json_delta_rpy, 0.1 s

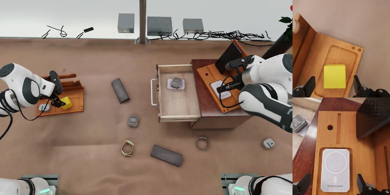R 445 -401 266, 31 11 -94, 35 -94 0, 88. L 471 453 95, 12 -23 -96, -88 -47 0, 74. Camera 14 7 1021, 45 -3 -89, -1 -100 2

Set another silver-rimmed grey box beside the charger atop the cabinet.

{"right": {"grip": 1.00}}
